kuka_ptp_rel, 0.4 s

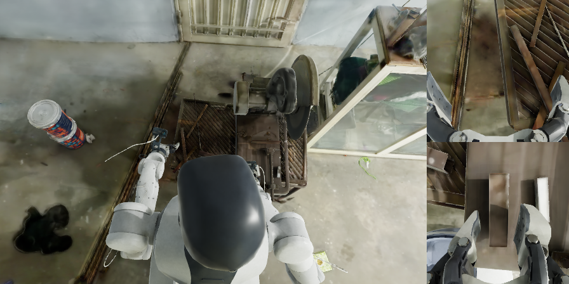R joints -123 -61 69 -128 -80 28 46, 306 -175 79, 68 7 -73, 11 -99 0, 43. L joints 106 -85 -90 -107 84 -8 -39, 451 256 121, 80 -10 -59, -13 -99 -2, 126. Camera -25 8 1343, 37 0 -93, 6 -100 2

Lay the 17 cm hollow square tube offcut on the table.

R: PTP_REL {A1 0.58, A2 -0.56, A3 -0.06, A4 2.14, A5 0.55, A6 -0.63, A7 -1.56}
R: GRIP(44.5)
